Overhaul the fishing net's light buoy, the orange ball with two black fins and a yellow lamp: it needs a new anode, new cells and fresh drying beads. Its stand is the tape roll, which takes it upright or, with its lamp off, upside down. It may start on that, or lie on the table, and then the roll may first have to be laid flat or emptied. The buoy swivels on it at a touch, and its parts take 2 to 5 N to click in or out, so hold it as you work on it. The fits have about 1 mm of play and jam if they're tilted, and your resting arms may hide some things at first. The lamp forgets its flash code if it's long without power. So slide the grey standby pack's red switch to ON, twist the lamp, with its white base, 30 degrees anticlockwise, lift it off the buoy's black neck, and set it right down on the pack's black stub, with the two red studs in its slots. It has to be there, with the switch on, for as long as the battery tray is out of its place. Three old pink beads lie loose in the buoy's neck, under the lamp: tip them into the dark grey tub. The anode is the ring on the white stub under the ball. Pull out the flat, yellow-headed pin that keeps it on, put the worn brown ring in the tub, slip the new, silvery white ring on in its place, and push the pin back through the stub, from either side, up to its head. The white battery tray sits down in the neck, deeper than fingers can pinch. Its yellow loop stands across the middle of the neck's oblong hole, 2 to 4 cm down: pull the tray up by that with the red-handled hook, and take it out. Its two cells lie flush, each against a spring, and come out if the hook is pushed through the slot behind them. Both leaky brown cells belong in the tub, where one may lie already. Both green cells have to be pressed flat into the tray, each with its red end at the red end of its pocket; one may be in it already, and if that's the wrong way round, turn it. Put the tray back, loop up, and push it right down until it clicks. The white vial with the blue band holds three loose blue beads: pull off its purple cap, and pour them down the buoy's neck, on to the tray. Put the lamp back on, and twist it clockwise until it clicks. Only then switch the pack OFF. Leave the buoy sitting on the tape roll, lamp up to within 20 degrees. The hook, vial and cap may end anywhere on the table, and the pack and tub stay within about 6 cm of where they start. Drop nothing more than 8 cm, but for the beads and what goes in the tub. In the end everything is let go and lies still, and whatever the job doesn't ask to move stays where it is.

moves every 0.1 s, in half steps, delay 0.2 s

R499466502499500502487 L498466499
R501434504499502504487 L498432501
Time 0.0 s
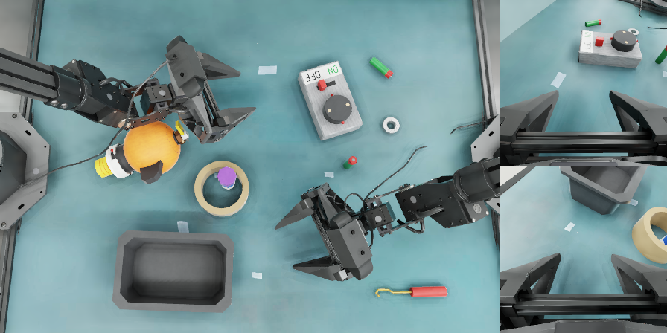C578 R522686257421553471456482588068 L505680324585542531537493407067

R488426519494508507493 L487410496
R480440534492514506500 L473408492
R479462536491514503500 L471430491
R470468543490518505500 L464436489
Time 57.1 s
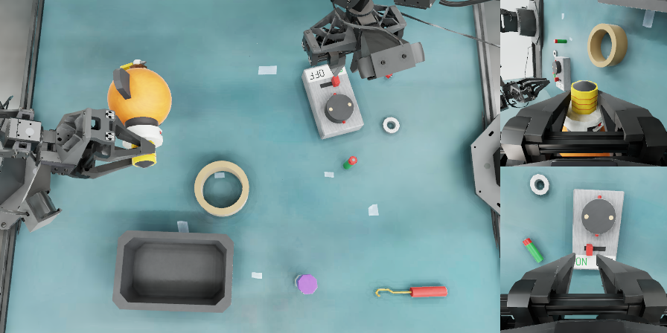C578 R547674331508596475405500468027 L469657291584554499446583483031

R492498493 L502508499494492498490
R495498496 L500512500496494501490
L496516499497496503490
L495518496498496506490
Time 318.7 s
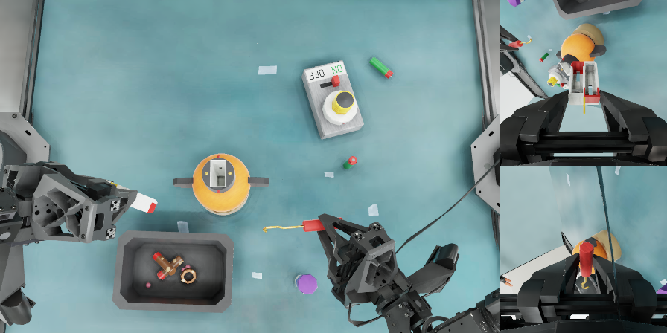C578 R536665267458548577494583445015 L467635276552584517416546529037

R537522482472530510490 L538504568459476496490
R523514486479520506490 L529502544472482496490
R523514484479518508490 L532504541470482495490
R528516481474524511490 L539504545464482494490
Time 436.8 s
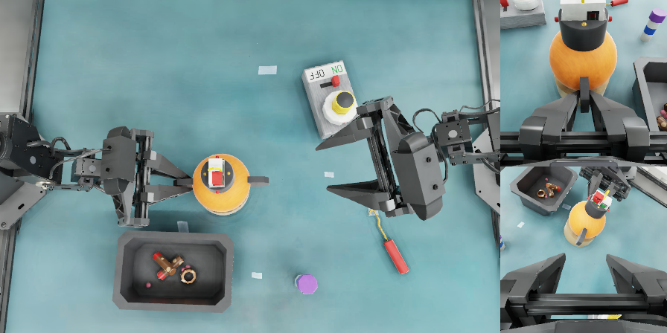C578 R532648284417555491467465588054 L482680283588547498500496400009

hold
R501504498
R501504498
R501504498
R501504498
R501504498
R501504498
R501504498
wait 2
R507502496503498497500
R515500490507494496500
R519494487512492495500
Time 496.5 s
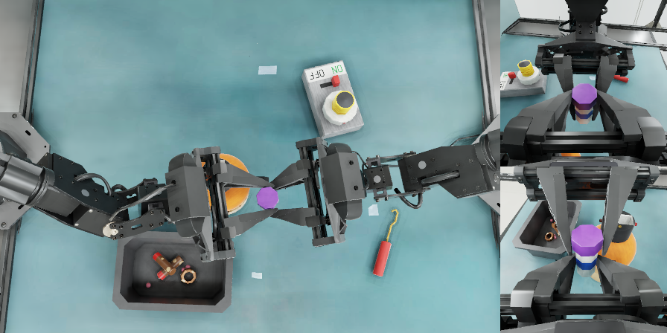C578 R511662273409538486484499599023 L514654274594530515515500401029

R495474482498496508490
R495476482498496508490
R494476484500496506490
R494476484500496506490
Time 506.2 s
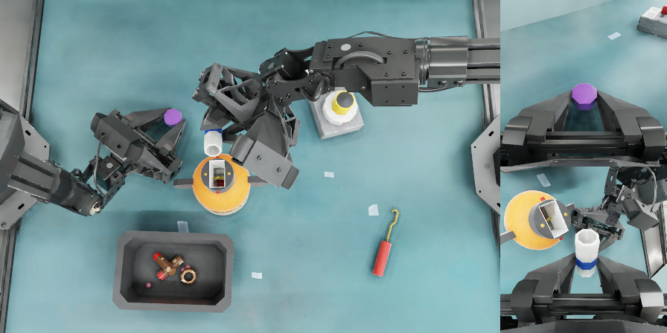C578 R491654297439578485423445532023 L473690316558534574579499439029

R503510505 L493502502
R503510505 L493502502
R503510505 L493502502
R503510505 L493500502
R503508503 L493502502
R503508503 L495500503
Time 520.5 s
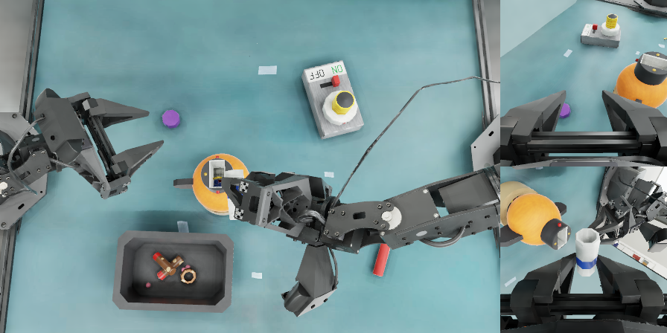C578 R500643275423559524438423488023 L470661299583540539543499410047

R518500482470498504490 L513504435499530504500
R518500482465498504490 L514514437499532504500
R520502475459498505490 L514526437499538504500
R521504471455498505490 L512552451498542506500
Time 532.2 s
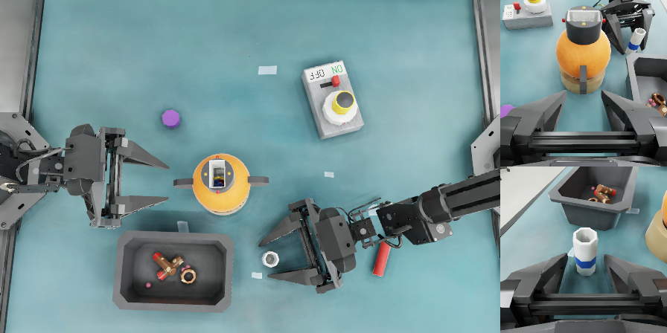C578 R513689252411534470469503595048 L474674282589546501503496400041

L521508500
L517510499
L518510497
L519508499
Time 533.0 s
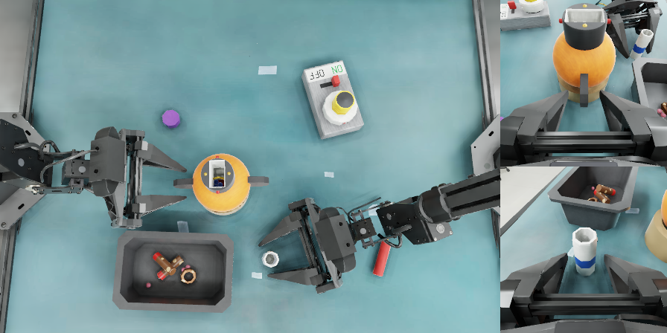C578 R513689252411534470469503595048 L480678282589546501503496400040

L516506501
L510504501
L504502499
hold
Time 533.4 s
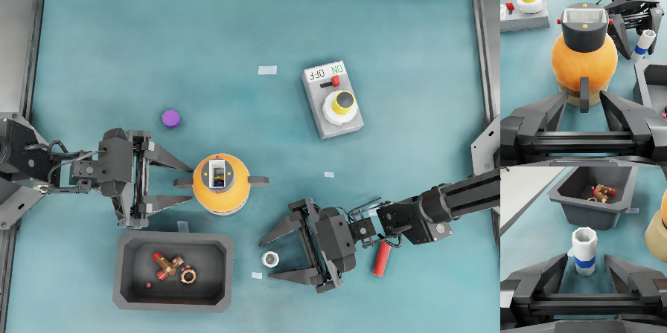C578 R513689252411534470469503595048 L482679283589545500502497400040

hold
hold
L501500498499500498460
L499502498498500499460
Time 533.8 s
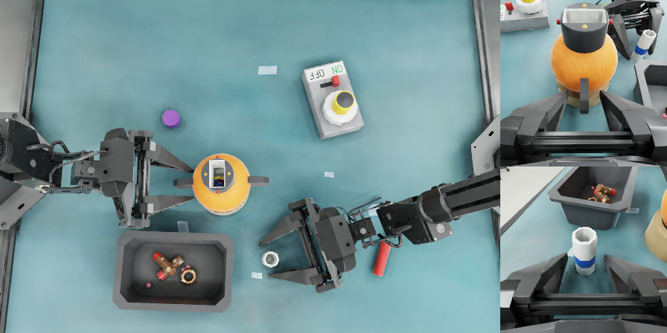C578 R513689252411534470469503595048 L482679283589545500502497400040

L499500498500500500474
L499502498502500501491
L499500498500500500491
L498500499500500500491
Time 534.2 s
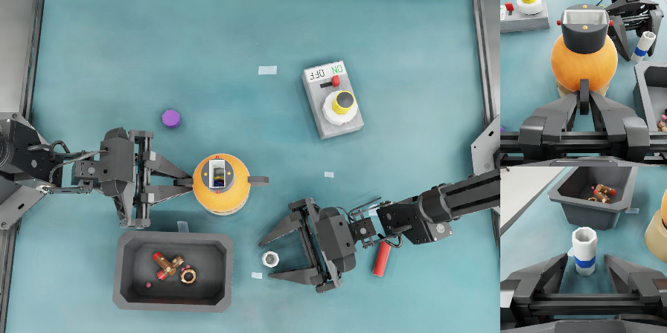C578 R513689252411534470469503595048 L483679283590545500502496400009

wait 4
R515482505500500500506
R534464512500500500506
R543448517502500501500
R544442521
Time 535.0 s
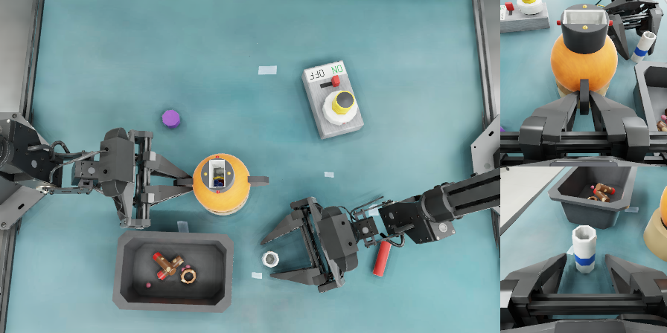C578 R516687253411534470469503595053 L483679283590545500503496400009

R541428537512504495500
R538416555521508492500
R538418576525512486500
R542430585524514482500
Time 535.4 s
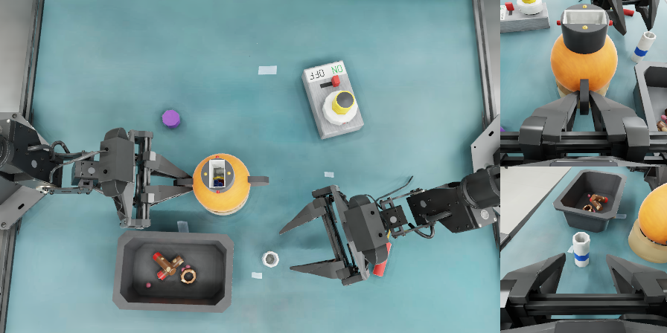C578 R523674259411537474470497595054 L483679283590545500503496400009

R539456587519514478500
R536478582513514477500
R531490572511512478500
R535502567508512473500
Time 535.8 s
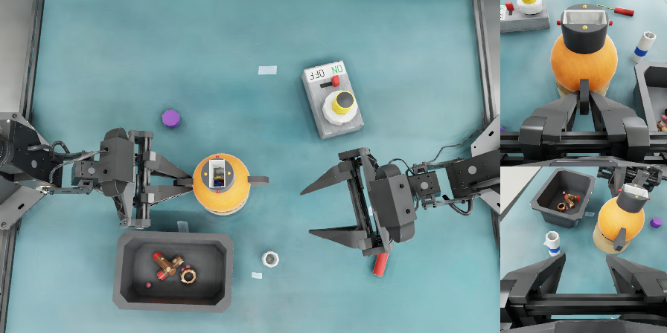C578 R530663274414549486477487596054 L483679283590545501503496400009

R541516566506510466500
R530516546504508474500
R516502551503510484500
R509490561503512488500
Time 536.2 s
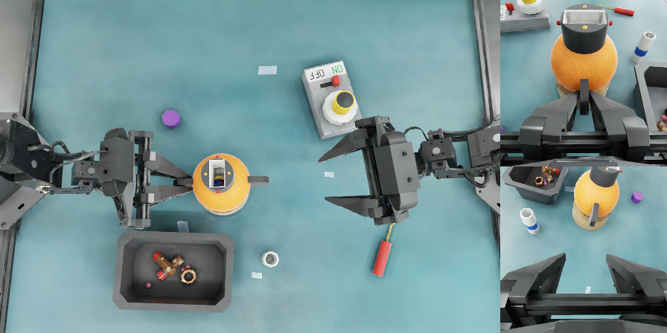C578 R536664285422563494481485597054 L483679283590545501503496400009

R506482577503516490500
R500482556502514494500
R504494535501506488500
R512506522499502481500
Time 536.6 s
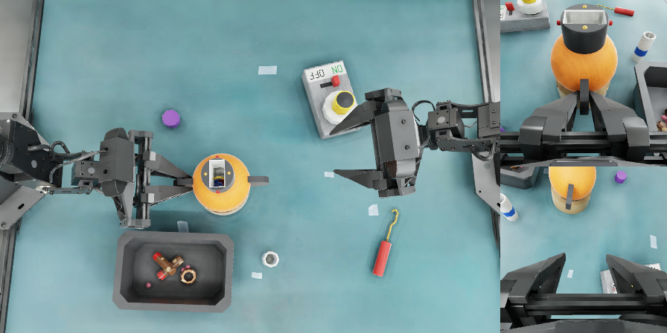C578 R540663297427568501488485598054 L483679283590545501503496400009

R518504545496506478500
R521500564494512477500
R519498568492514479500
R509496547494510484500
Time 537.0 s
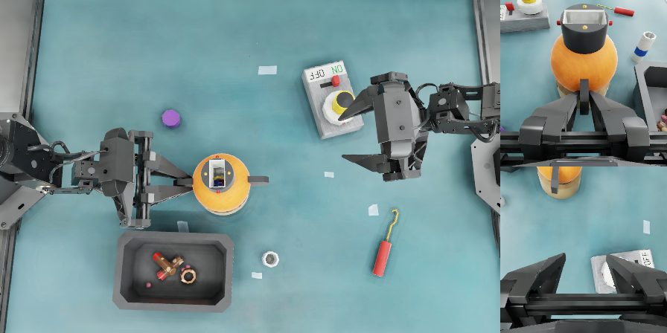C578 R545664305437577503490489599054 L483679283590545501503496400009

R506494537493506488500
R505496533493504489500
R504496535491506489500
R502500530492506491500
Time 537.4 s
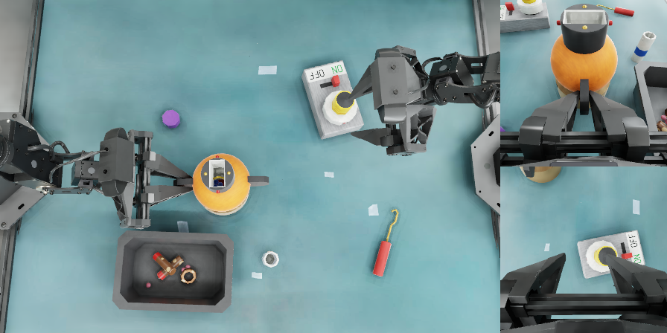C578 R547664311443582503493492599054 L483679283590545501503496400009

R500500523494504492500
R496500520494504492500
R496500520495502494500
R496500520495502494500
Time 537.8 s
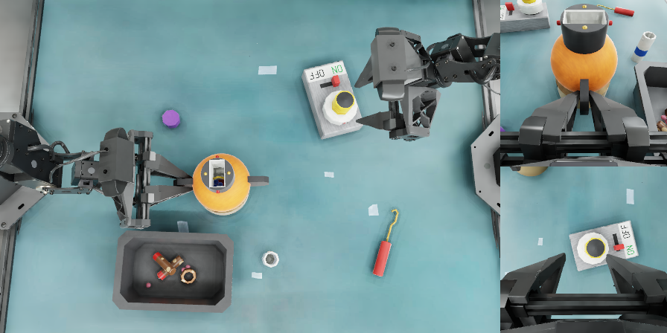C578 R549664315447585501497496600054 L483679283590545501503496400009

R498502520495502494500
R495500515495502494500
R495500509
R492500506
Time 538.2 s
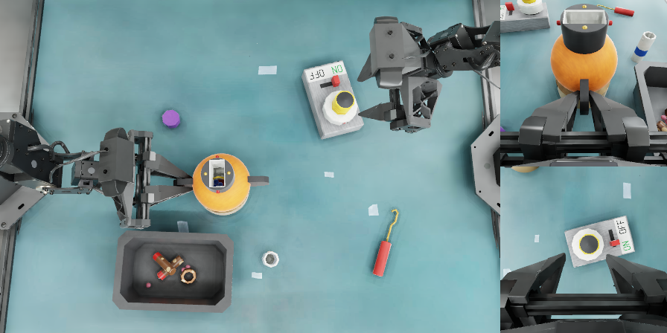C578 R550664317449586500498498600054 L483679283590545501503496400009

R491502503
R491500503
R491500503
R491500503
R490500505
R491500503
R493500502
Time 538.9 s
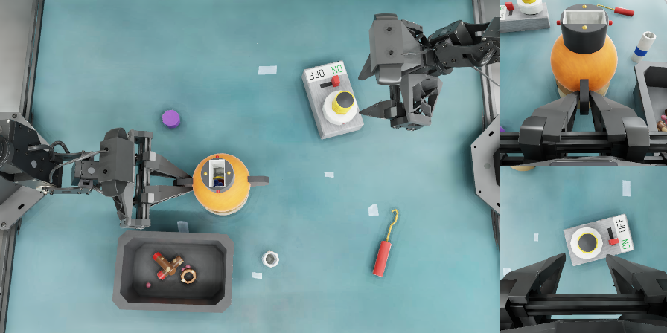C578 R550664318450586500498499600054 L483679283590545501503496400009

R495500503
R493500502
R493500502
R495502503
R495502503
R495500503
R495500503
R493500502
R495502503
R495502503
R495500503
R493500502
R495500503
R495500503
R493500502
R495500503
R496512505
R500524506
R498532506
R495538503
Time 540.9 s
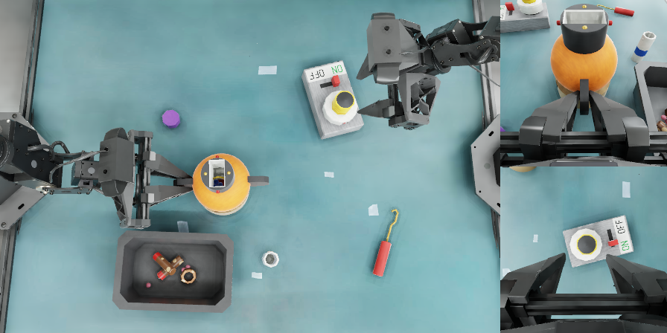C578 R550665318449586500497498600054 L483679283590545501503496400009

R491540502
R488538499
R488536499
R489534495
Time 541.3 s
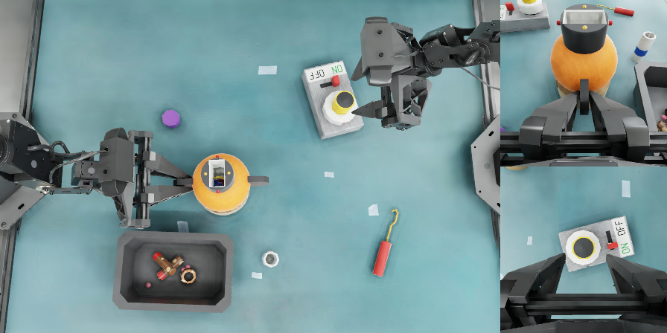C578 R548670320449586500498499600054 L483679283590545501503496400009

R490530493
R494520492
R496520493
R495520494
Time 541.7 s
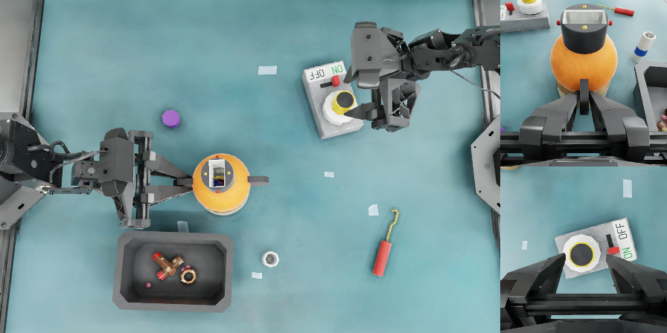C578 R546673320449586500499499600054 L483679283590545501503496400009

R493522494
R492524491
R494518492
R496512493
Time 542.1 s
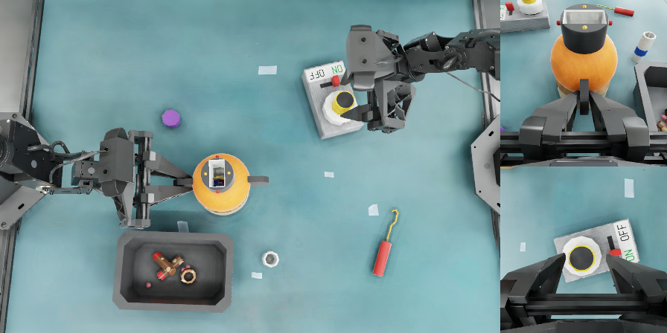C578 R545676320449586500499499600054 L482679283590545501503496400009

R499508496
R500506494
R499506496
R500506494
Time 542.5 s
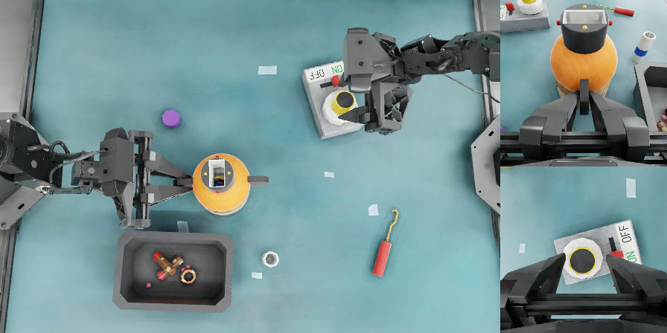C578 R545676320449586500499499600054 L482679283590545501503496400009

R499506496
R499506496
R500506494
R499506496
R499506496
R499506496
R500506494
R499506496
R499506496
R499506496
R499506496
R499506496
R499504496
R499504496
R499504496
R499504496
R499504496
R499504496
R499504496
R499502496
hold
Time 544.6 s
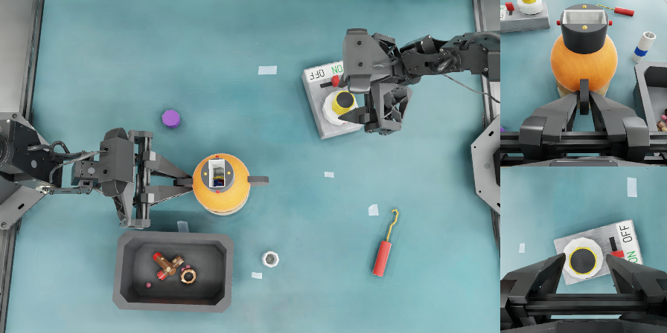C578 R545677319450586500498499600054 L482679283590545501503496400009

R498498501500500500460
R498496506500502500460
R498496506500500500461
R500496508500502500470
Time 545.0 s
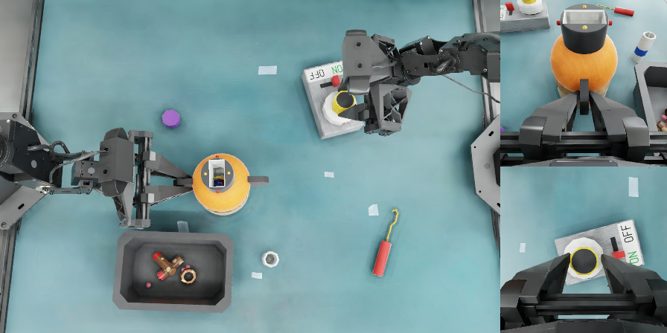C578 R545677318450587499497499600032 L482679283590545501503496400009

R498496508500502500470
R498496508502502501470
R498496508
R498496506
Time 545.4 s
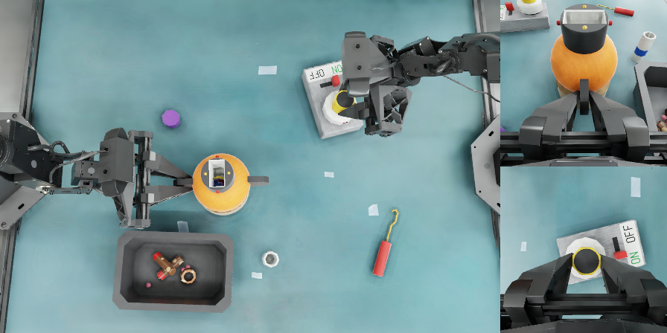C578 R545677319450587499497499600031 L482679283590545501503496400009

R496496505
R498496508
R498496508
R498496506
R498496506
R498496506
R498496506
R498496508
R496496507
R496496507
R498496506
R498496506
R498498506
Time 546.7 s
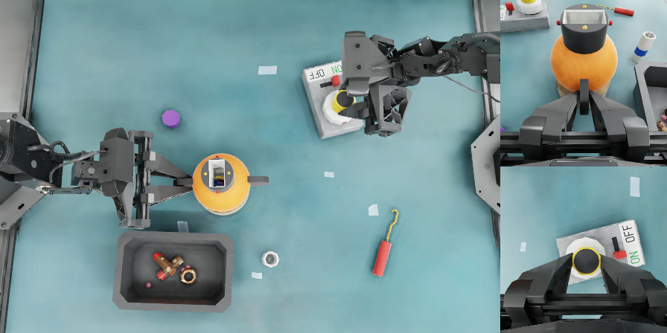C578 R545677319450587499498499600031 L482679283590545501503496400009

R498496506
R498498506
R498498506
R498496506
R498498506
R498496506
R498498506
R498496506
R498486506
R498472506
R498462506
R498456506
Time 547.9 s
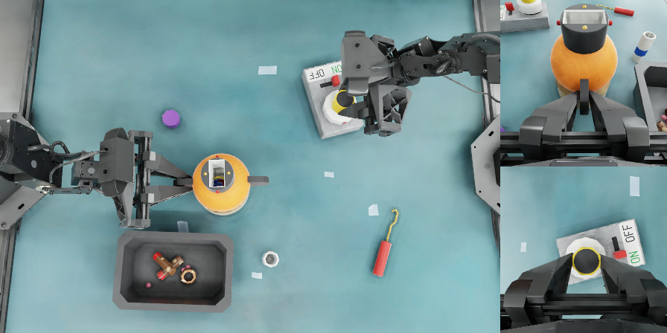C578 R545676319451587499498500600031 L482679283590545501503496400009

R498446506
R497436503
R481414492499504502490
R468396482499506502490
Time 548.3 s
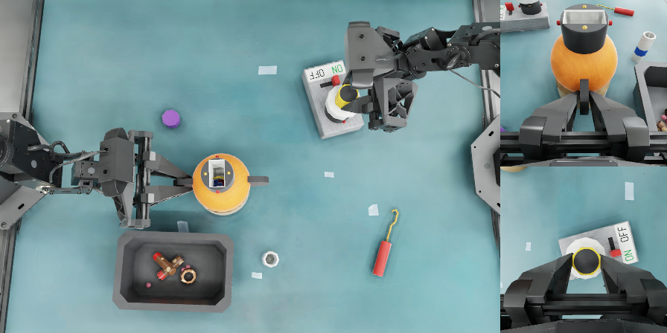C578 R545667319451587500500500600031 L482679283590545501503496400009

R451386467500504500490
R442384458502504499490
R438410455502504499490
R436436456502504499490
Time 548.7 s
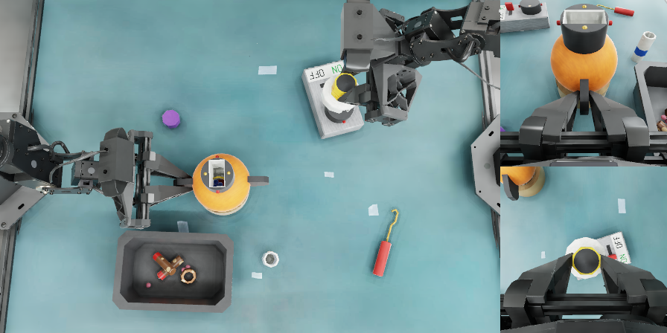C578 R538651315452588502505501600031 L482679283590545501503496400009

R441458460501504498490
R437470458501504498490
R434480455501504498490
R428484454500504500490
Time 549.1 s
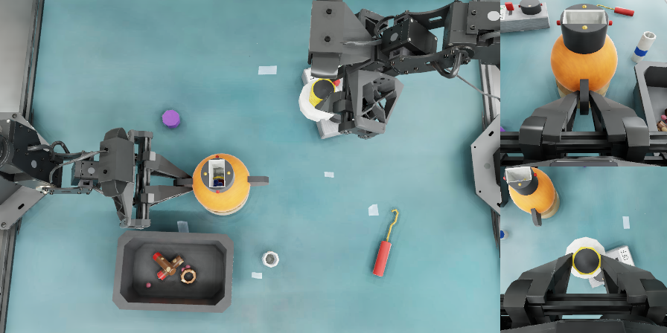C578 R527643308453588504509501600031 L482679283590545501503496400009

R451486467
R449488466502502501490
R442488462502504501490
R432492455500504500490
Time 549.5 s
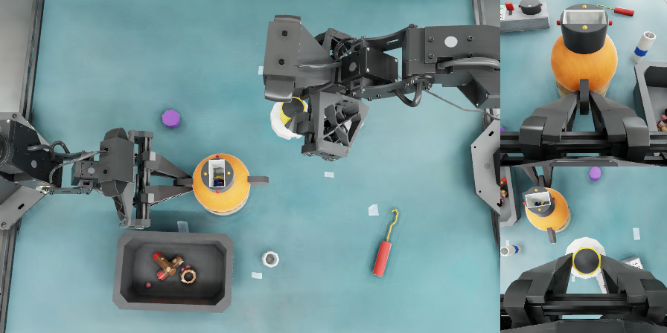C578 R517642302455589505512501599031 L482679283590545501503496400009

R449490462
R446488463502504501490
R439486461
R436488456502504501490
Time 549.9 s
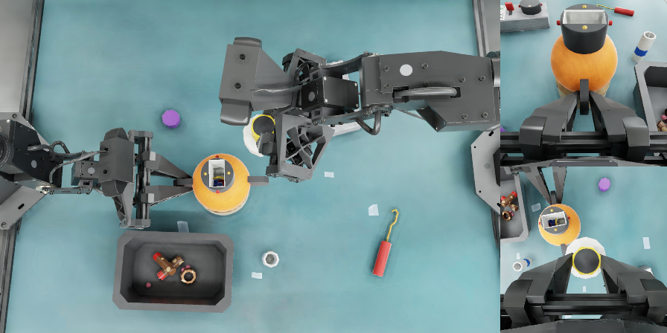C578 R507642295456590506516501599031 L482679283590545501503496400009

R449486462
R457488469499502502490
R462488474499504502490
R466490475
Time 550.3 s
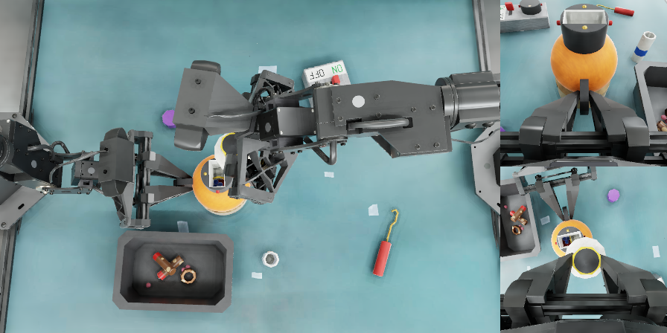C578 R498643289458590507518500598031 L482679283590545501503496400009

R471488479
R476488482
R485490487
R492492491
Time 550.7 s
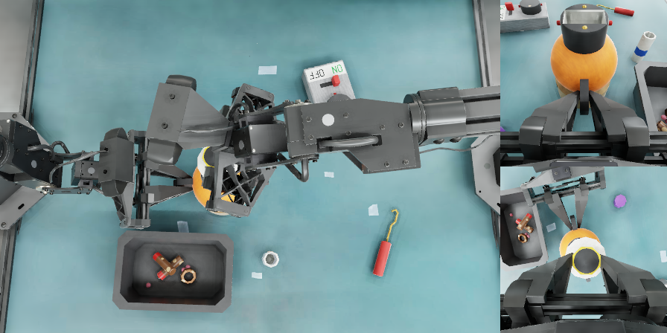C578 R493645286459591508520500598031 L482679283590545501503496400009

R495496494501502504490
R497498495
R499504496
R501502496
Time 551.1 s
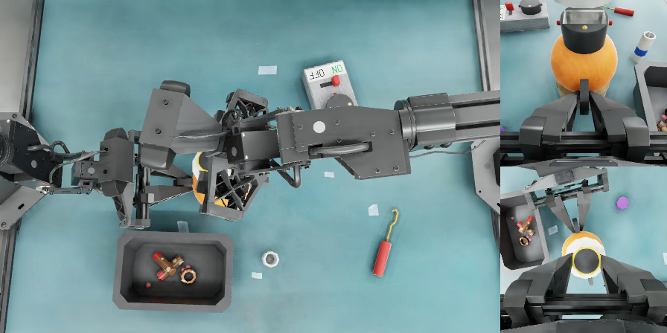C578 R491646285458590508521501598031 L482679283590545501503496400009

R502496494
R501492496
R501492496
R503492497
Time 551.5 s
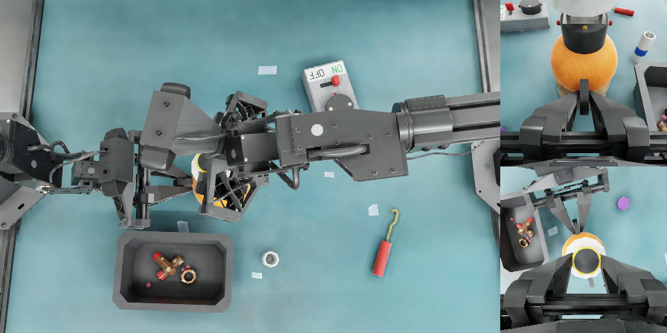C578 R491647285458590509521500598031 L482679283590545501503496400009

R504492495
R503490497
R502488494
R503490497
R503490497
R501488496
R503490497
R503490497
R503490497
R501490496
R503490497
R502490499
R502490499
R502490499
R500488500
R502488499
R501488496
R501488496
R501488498
R501490498
R502488501
R500488500
R500494500
R502502499501500498490
hold
R502506501
R501512498501500496490
R501510498
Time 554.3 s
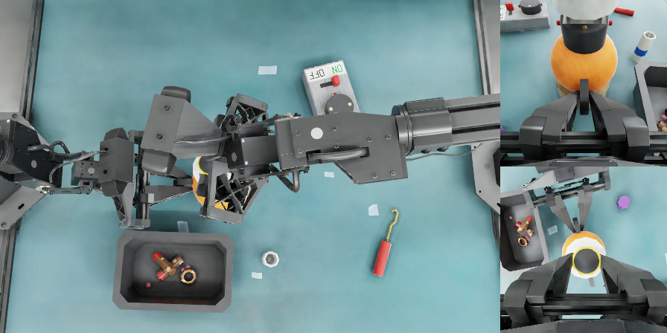C578 R492648284458590509521500598031 L482679283590545500503496400009

R501506498
hold
hold
hold
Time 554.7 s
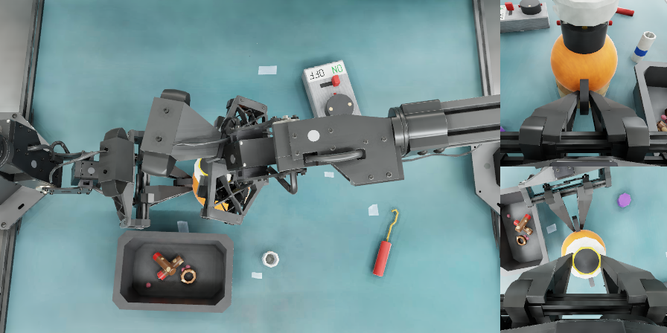C578 R492649284460591509521499598031 L482679283590545500503496400009

hold
R498496501
R498496499
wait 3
R498502499
R498506499
R496508499
R498508499501500498490
R498512499
